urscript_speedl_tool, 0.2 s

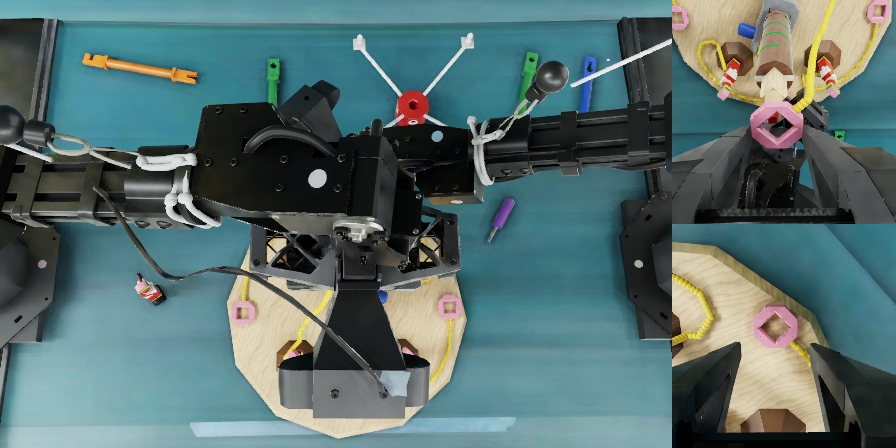R 18 723 238, -12 99 11, 70 0 72, 41. L 16 502 108, -2 100 1, -100 -2 -1, 29. Camera 775, 1 96 28, 100 -1 0

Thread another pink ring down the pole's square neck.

speedl(in_tool([0.000, 0.000, 0.000, 0.00, 0.00, 0.00]), a=5) # right
rq_move(103) # right
speedl(in_tool([0.001, 0.000, -0.006, 0.00, 0.00, 0.00]), a=5) # left
rq_move(186) # left
